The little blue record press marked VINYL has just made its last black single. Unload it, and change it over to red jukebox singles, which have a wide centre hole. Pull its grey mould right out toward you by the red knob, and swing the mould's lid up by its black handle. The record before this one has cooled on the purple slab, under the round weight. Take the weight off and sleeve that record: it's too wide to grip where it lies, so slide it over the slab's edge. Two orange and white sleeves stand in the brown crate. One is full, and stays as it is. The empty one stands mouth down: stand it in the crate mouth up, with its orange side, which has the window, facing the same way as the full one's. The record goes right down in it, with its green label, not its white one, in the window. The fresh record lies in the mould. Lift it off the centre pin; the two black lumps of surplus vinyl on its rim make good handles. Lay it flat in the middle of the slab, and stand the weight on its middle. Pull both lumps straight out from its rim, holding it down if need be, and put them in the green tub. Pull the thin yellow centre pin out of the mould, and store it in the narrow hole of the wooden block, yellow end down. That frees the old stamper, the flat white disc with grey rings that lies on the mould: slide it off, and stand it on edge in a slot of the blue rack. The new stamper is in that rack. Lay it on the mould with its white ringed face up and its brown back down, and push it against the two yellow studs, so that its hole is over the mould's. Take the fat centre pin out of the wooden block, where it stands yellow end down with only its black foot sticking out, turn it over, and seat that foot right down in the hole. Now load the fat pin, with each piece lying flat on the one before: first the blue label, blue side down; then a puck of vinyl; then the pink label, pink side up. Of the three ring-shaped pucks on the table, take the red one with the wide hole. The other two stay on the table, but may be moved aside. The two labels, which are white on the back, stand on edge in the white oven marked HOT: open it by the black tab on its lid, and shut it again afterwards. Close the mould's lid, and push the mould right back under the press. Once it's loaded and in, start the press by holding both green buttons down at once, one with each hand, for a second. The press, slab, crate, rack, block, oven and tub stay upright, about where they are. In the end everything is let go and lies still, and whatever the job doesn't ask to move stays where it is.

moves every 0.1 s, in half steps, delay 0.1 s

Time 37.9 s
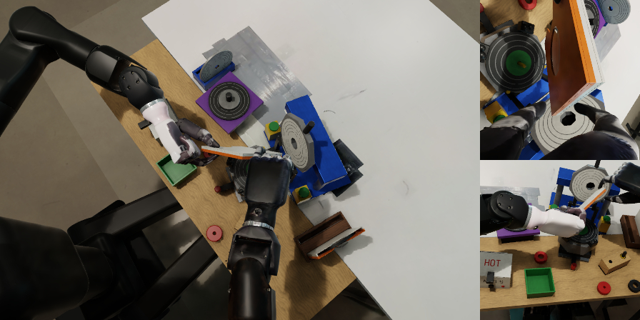C574 R508667297507577563500436577028e498635191 L483672304600507493491533406012e391647361

R458530473514490473500e499552462 L501442533468476511494
R455534473513490475500e499564467 L511440544469472509494
R452540476512490479500 L518438555470468508494
R449544481511488478500 L519436551473470507494
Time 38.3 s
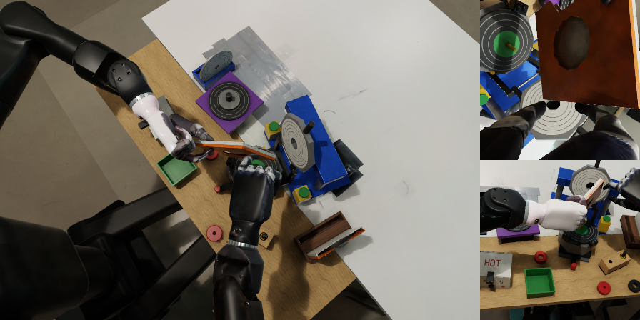C574 R501669293518566573480430568028e497643185 L484663310598516507505510401012e387645362

R472520488516494473500 L507456527473480514494
R485516491517496475500 L506462522472482516494
R485522493514496476500 L506462525472482516494e495490501
R488514497515496474500 L507464523475480518494
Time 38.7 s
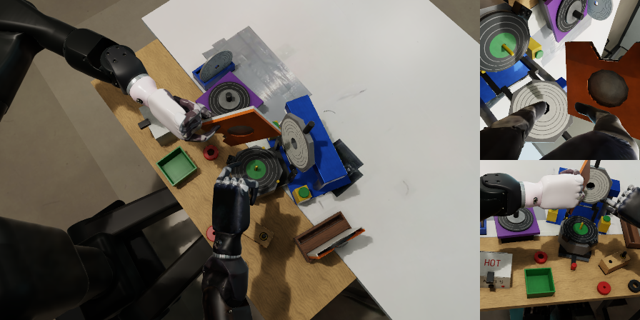C574 R497669292529551581460429558028e495656182 L485656315594530515519491402012e386642363

R489510498516496473500 L509466524475480518494
R491510499516498473500 L509468520475480518494
R491508499516498473500 L510470518477478519494
R490508501515500472500 L512476514480476518494
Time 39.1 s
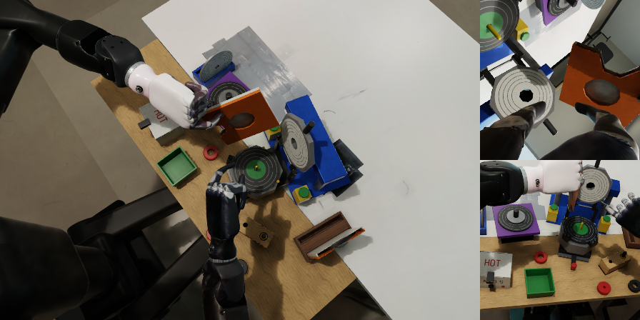C574 R495668292536532588442434548028e493666181 L487652319585547522535478409012e386639362

R490508501513500470500 L514476508482476519494
R487504502513502470496 L514480504482476519494
R488502500513502470500e475556503 L515480498482478519494
R492500502513502470500 L518482497480478518494e529466487
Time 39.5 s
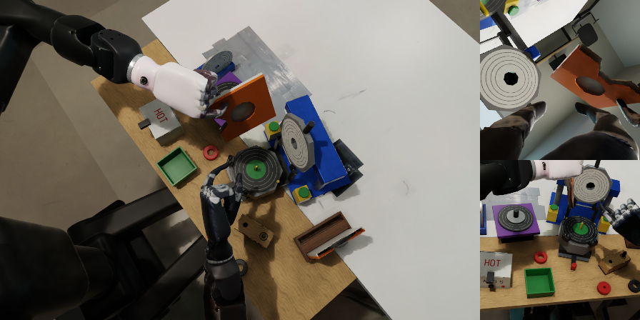C574 R493666292542513590427446542028e489674181 L489650322572563529555473421012e389634361

R493504503511504469500 L520480498479478520494
R494496506508504467500 L522482499480480521494
R496488507508504467500 L522482499480480521494
R496482507509504466500e484530511 L522484499478480522494
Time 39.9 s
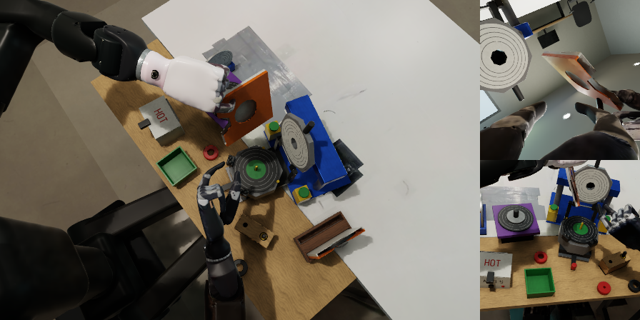C574 R491665292545497589417463541028e487680183 L493648322556578528571473435012e395629358

R497480505507506465500e483532513 L523482500477482523494
R496486507503508467500 L523482500477484523494
R496484507503508464500 L523482500477486523494
R500480507503508464500e493514512 L521484501477488523494
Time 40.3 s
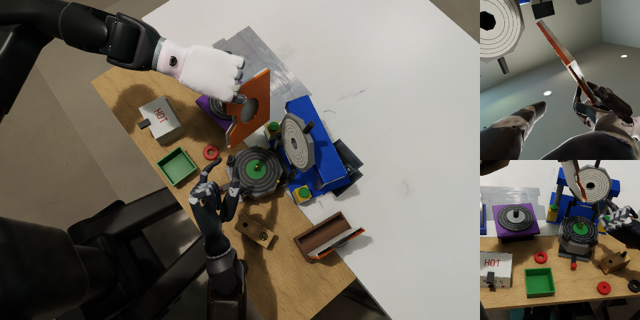C574 R490661293546481587411484544028e485683185 L496646323538591519583476449012e402625354

R502476508502508466500e491518515 L521484503476488525494
R501488505502506485500 L520486505476488525494
R498502503 L521486503474490524494
R499504502 L516492500474488524494
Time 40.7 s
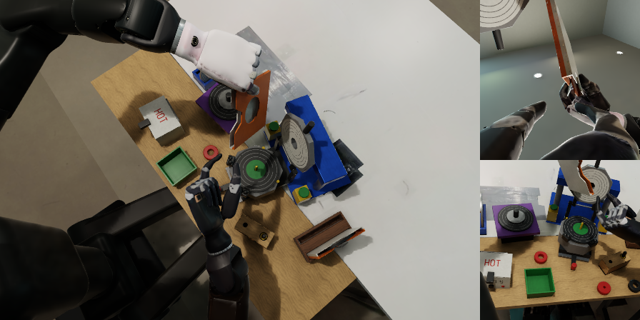C574 R491658294546474585412497547028e484685186 L500645325519598505590484460012e409622349

Re480530509 L514498499474486524494
Re478536510 L508506498475486522494
R497504501 L503508499474486520494
R496506502 L500506500483492513494
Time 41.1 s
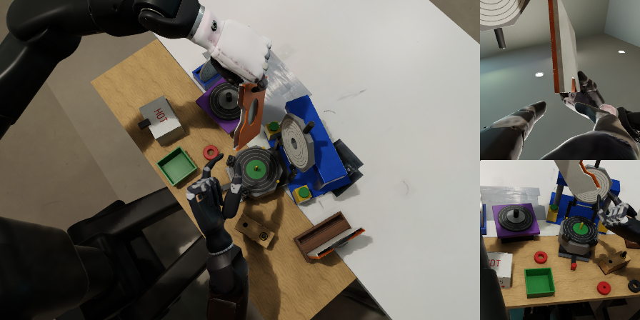C574 R491658294547474584412496548028e482688187 L501645325504599488596493471012e414621344

L497508501486494508494
R503496499e483524509 L493510496484496507494
Re480526509 L490514497481496508494
L489514503480496509494
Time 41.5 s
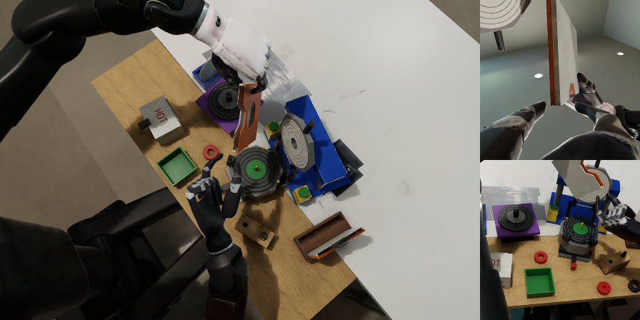C574 R492657294547473584412496548028e481690188 L500647325500598478597494475012e415623344

R497504501 L493510503487498506494
L498504503
hold
hold
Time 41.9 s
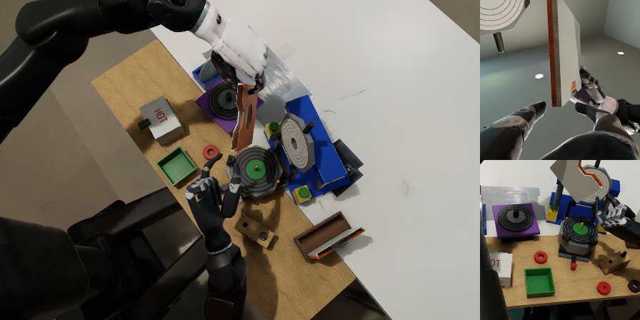C574 R491658295547474584412496548028e480692188 L499648326498596473597496477012e415624344

hold
hold
hold
hold
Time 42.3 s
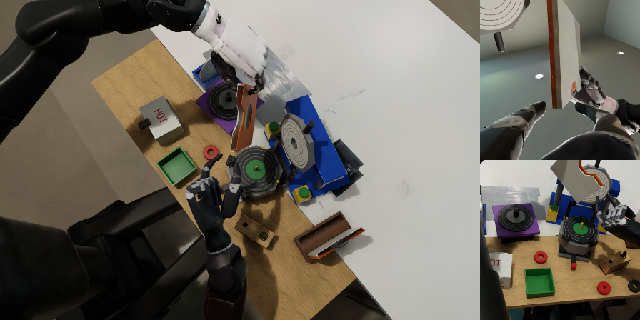C574 R491658294547474584412496548028e480692189 L499648326498596473597496476012e415624344

hold
R505494503498500492500
R511490509495500485500
R516484512492500481500
R521480512492502481500
R516482516496502488500
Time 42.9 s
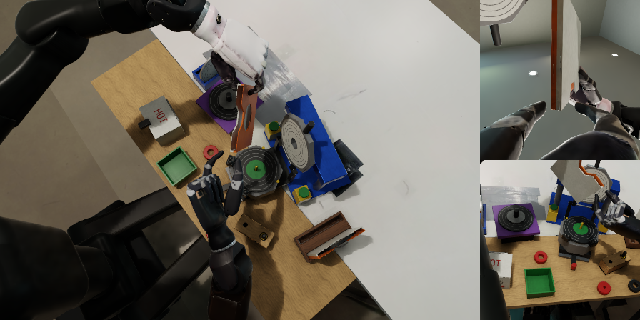C574 R493656296544472585412507547028e482689190 L499648326497596473597496476012e415624344

R510488518
R504494516
R501496517
R501496517
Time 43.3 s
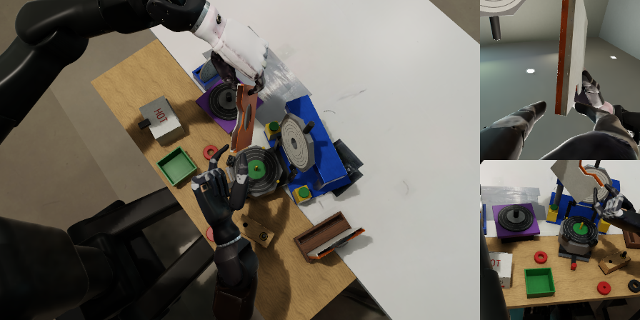C574 R494655299544472585413509548028e484687192 L499648326497596473597496476012e415624344

R501494517
R501494514
R499496509
R500500504
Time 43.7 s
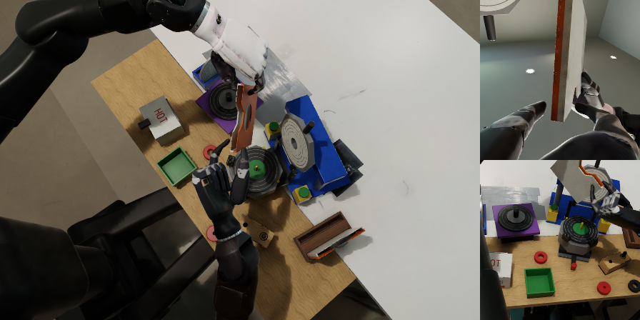C574 R495654301544472585413509548028e484686194 L499648326497596473597496476012e415624344

R501502503498500499473
R501500503498500499473
R499500502500500500492
R502500501500500500492e495506504
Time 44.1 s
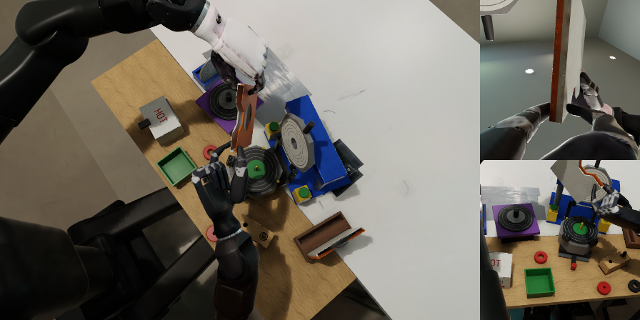C574 R494654301544472586413509548013e484686195 L499648326498596473597496476012e415624344

R500500500500500500492
hold
hold
hold
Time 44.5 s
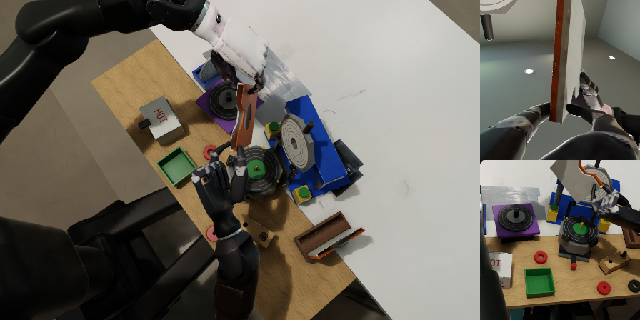C574 R494654302544472586413510548013e484687195 L499648326498596473597496477012e415624344

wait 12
R497502482499504502492 L500500500500500500528
R493504465499508506492 L500500500500500500528
R491508441497516510492 L499486506500500500517
R491506425497520512492 L498474511500498500505
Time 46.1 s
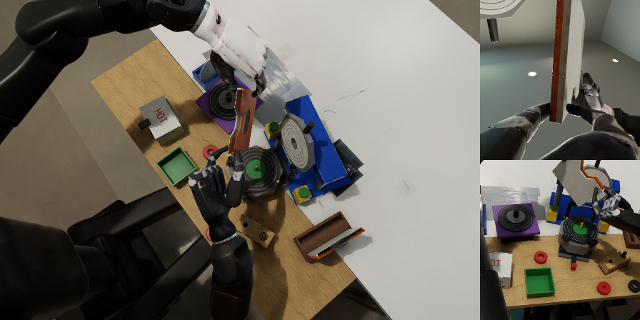C574 R493655297549476584415507552013e482688190 L499648326497596473597496476028e415624344

R488508418498520511492 L498464511
R497518419497520512492e481500414 L498460508
R504524419495522513492e481494414 L498460508
R509524426493522512492 L498462508
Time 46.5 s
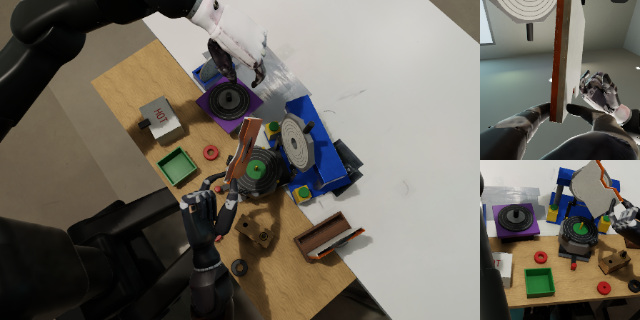C574 R492657282563481576423501564013e478690177 L498641329497596472597496477029e416621342

R522532436493522512492 L500478504
R537536443496524511492 L500490500
R540538452496524511492
R540540452495524513492e488490458
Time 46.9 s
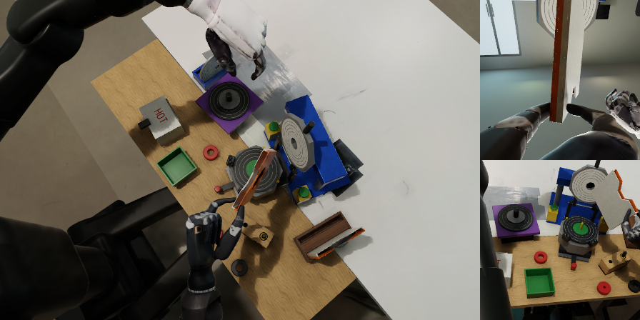C574 R498664272575490566434499575013e475690166 L498638329498596473597495477029e416618341

R541540450496526511492e491484460
R539536454495522509492
R542538460495520509492
R549540462494524510492
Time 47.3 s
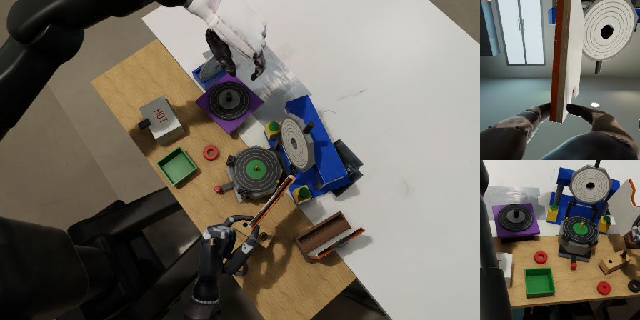C574 R505671264584497554446498584013e472690161 L498638329498596472597496477029e416618341

R552540464494524510492
R555538475496520507492e503492495
R560540485496518507492e510492503 Le496490500
R563540491494516506492 Le496488500
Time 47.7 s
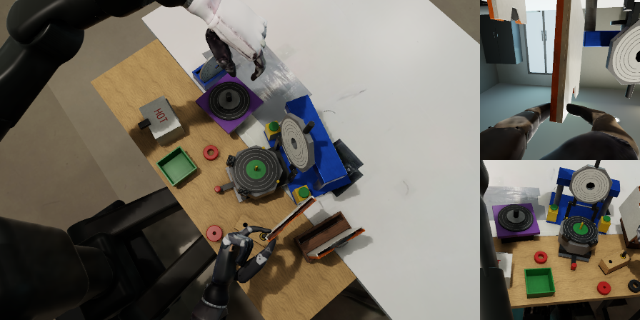C574 R516680259591505541459499591013e471690160 L498638328497596471597496476029e416618341

R563534496498516503492 L501500505
R559530498498516503492
R549526504500512504492
R539518505501510503492
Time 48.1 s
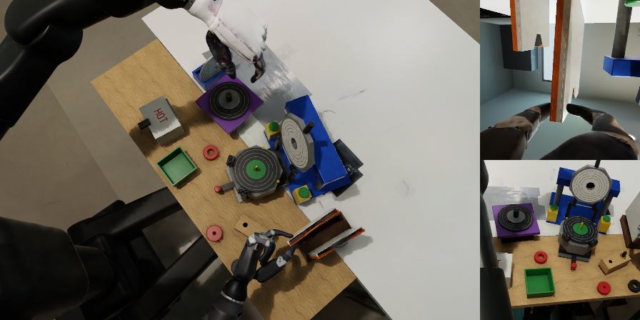C574 R528688257595509530469502595013e472691162 L498638328497596472597496476029e416617341

R527508505502506501492
R523504504502504501492e514490511
R520504505501504498492e515488509
R520502502
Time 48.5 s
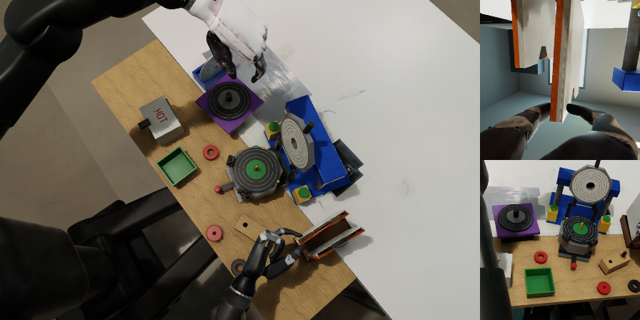C574 R531692258596511528472502596013e473691165 L498638328497596472597496476029e416617341

R521498501501504498492
R518498501500504500492
R515498502
R514500504502504501492
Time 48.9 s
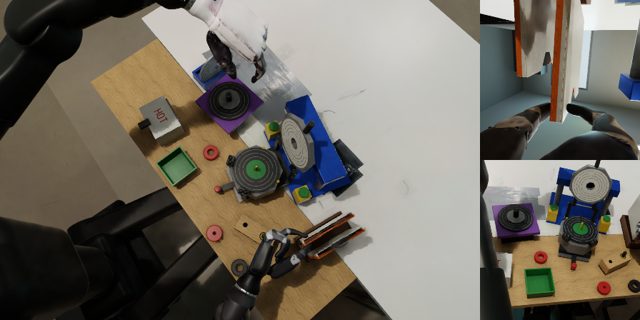C574 R535693257596510525475503597013e474690166 L498638328497596472597496476029e416617341

R512502503
R507498504
R503494502
R501492503
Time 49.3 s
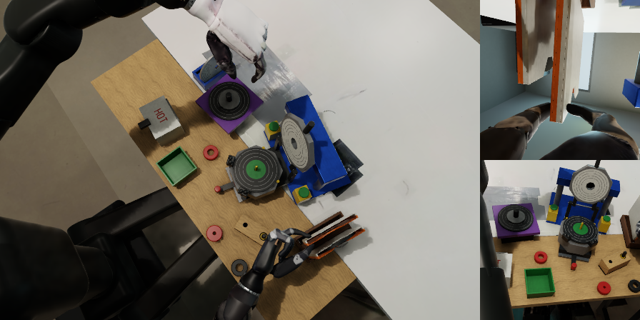C574 R536694257597511523476503597013e474691167 L498638328497596472597496476029e416617341

R501492503
R501494503
R502494501
R502494501e507492500
R502496501
hold
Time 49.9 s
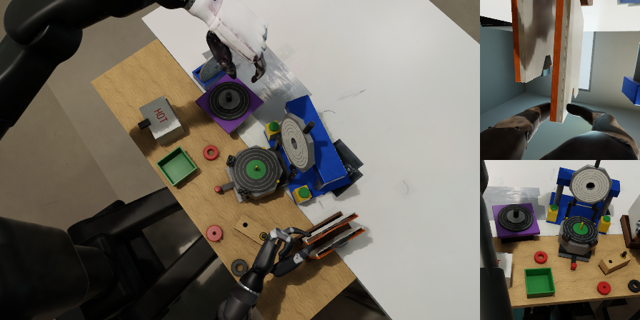C574 R536693258596511524476502597013e475690167 L498638328497596472597496476029e416617341

R502498497
hold
hold
hold
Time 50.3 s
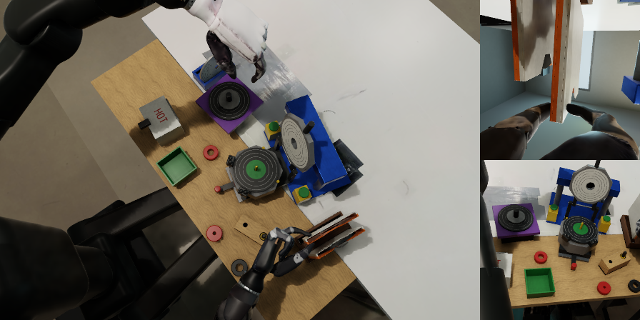C574 R536693258597511524476502597013e475690167 L498638328497596472597496476029e416617341

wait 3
R499502502
R500506504
R500510504
R498512503
R497514505
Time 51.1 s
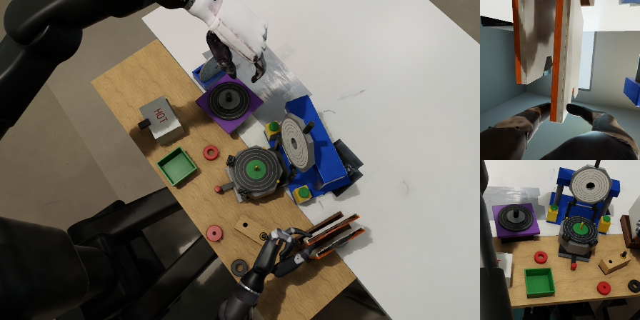C574 R537694257597511523477502597013e475690167 L498638328497596472597496476029e416617341

R496516502
R496518502
R496518502e503498502
R492516502e504494498
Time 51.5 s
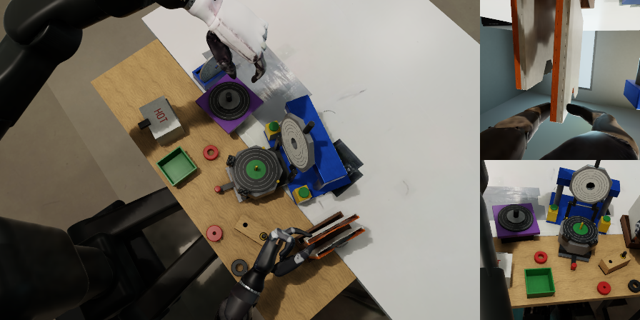C574 R537695258597510523477501597013e475691168 L498638328497596472597496476029e416617341

R491514499
R491514495
R490516494
R495520497493500508492
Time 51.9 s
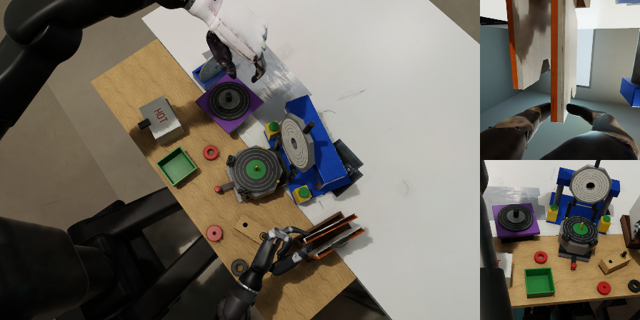C574 R536695258597509524476500597013e475690168 L498638328497596472597496476029e416617341

R502522501491500511492
R506524501491500511492
R508526502491500511492
R508528502490500513492
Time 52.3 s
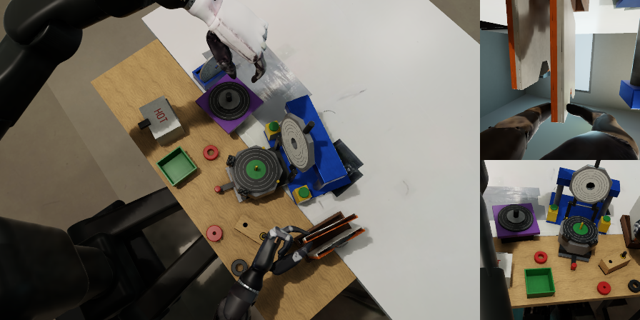C574 R536695259596514524476501597013e476689168 L498638328497596472597496476029e416617341

R500500500500500500492
R500500500500500500492
R500508500
R500506500
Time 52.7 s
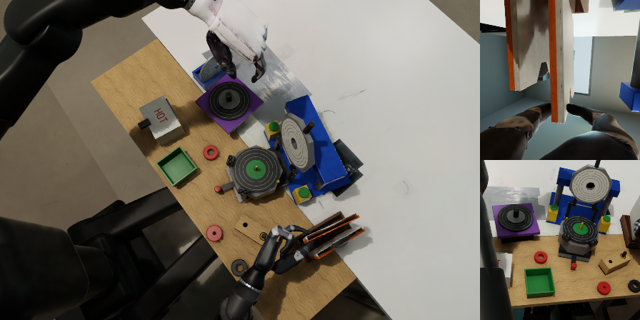C574 R537695259596515524476501597013e477688168 L498638328497596472597496476029e416617341

R500506500
R500506500
R501510503495500504492
R503516502493500508492
R503516502493500508492
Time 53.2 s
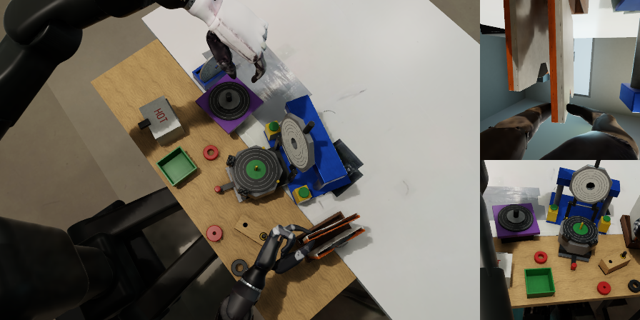C574 R538695259596517524476501597013e477688169 L498638328497596472597496476029e416617341

R503520502492500509492
R503524502491500511492
R503528502489500510492
R502532501489500510492
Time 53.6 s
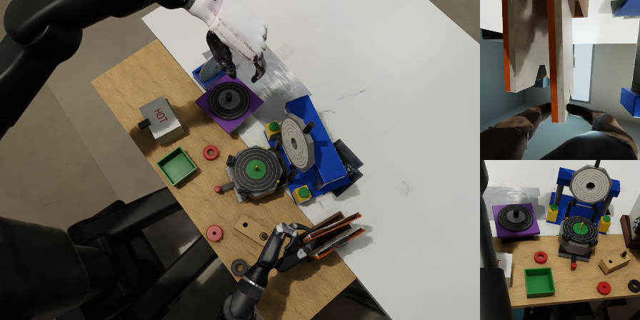C574 R539695260595521523476503597013e479687170 L498638328497596472597496476029e416617341

R502534501488500512493
R503538499487500513493
R503542499487500513493
R500500500500500500493
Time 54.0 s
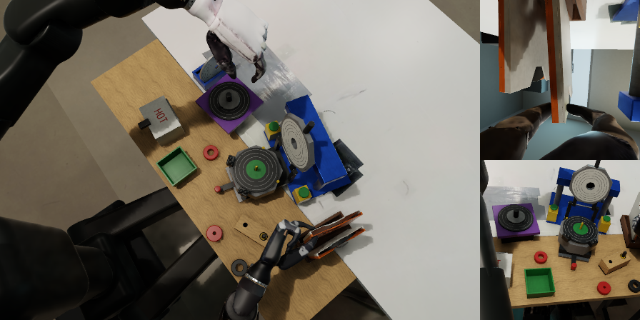C574 R539696262594524523475504597013e480685171 L498638328497596472597496476029e416617341

R500500500500500500493
R498506499
R497506501
R497506501
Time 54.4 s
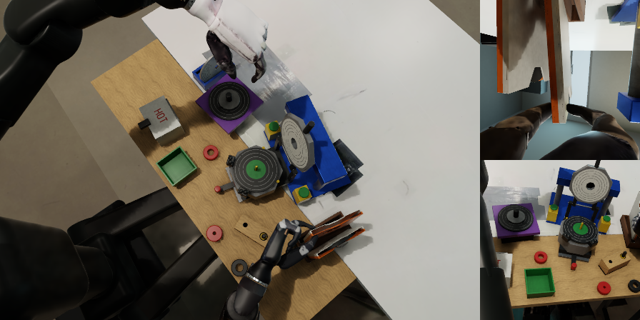C574 R539696262594525523475504597012e480685171 L498638328497596472597496476029e416617341

R495506497503496499493
R492504493507494497493
R491504488509492496493
R492504486509492496493
R493504484510492495493
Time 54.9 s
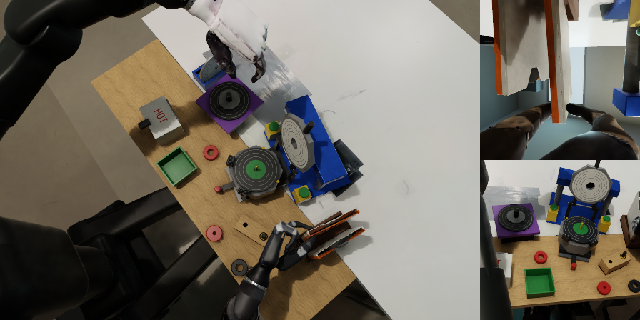C574 R538696261593522529470499596012e479686169 L498638328497596472597496476029e416617341

R492502486510492495493
R492504486509492496493
R492502486508492495493
R493504491505496496493
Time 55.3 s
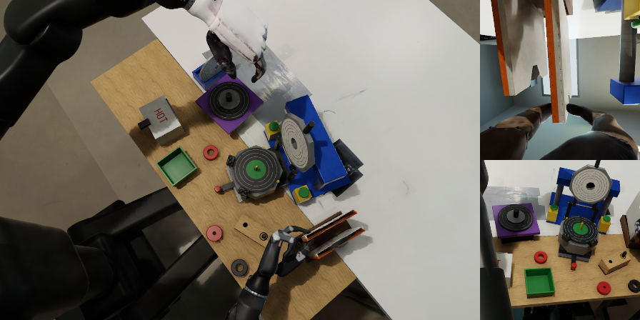C574 R536695259592516537464493593012e476688166 L498638328497596472597496476029e416617341

R495506497e483522501
R499506497e483522501
R501508494
R499510495
